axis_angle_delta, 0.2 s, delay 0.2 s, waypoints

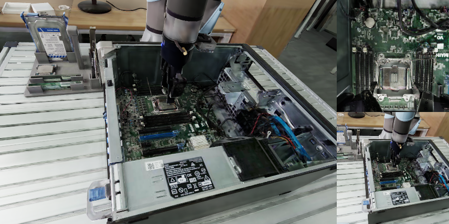R 335 -54 75, -1 0 -100, 100 -1 -1, 60. Camera 692 -204 410, -62 28 -73, 26 95 15

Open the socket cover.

position: 0.1 0.9 0.8; rotation: -0.31 -0.93 0.20 0.3; gripper: 5.0
